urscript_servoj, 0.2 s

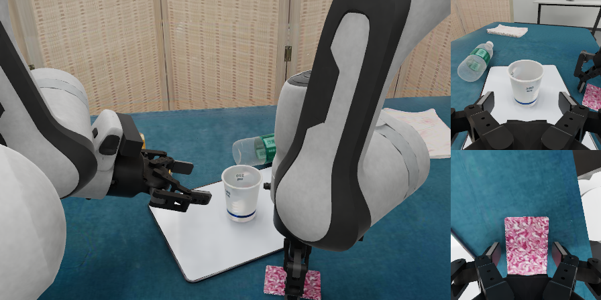R joints 26 9 1 -169 -8 178 96, 276 -95 14, 0 0 -100, -96 26 0, 67. L joints 30 18 -33 -150 -100 127 122, 416 45 101, 27 -88 -40, -96 -29 0, 85. Camera -158 51 522, 85 -8 -53, -9 -100 0
servoj([0.4516, 0.1603, 0.0232, -2.9441, -0.1445, 3.1054, 1.6706]) # right
rq_move(54) # right
servoj([0.5232, 0.3198, -0.5736, -2.6184, -1.7527, 2.2171, 2.1213]) # left
rq_move(1) # left

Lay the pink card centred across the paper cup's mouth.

servoj([0.4514, 0.1590, 0.0247, -2.9473, -0.1520, 3.1063, 1.6710]) # right
rq_move(174) # right
servoj([0.5221, 0.3222, -0.5758, -2.6150, -1.7529, 2.2194, 2.1200]) # left
rq_move(0) # left
